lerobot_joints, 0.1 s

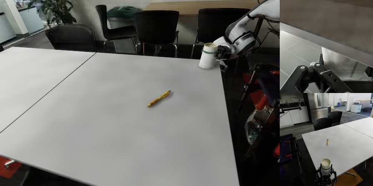R joints -94 96 28 -66 35 71 -146, 350 -324 73, 55 78 31, -82 57 1, 67. Camera 460 494 427, 25 -75 -61, -96 -26 -7
{"j1.pos": -93.9, "j2.pos": 95.7, "j3.pos": 28.3, "j4.pos": -65.7, "j5.pos": 34.6, "j6.pos": 71.3, "j7.pos": -146.5, "grip.pos": 76}

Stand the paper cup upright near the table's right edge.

{"j1.pos": -95.7, "j2.pos": 92.0, "j3.pos": 28.7, "j4.pos": -69.1, "j5.pos": 34.8, "j6.pos": 71.0, "j7.pos": -145.6, "grip.pos": 76}
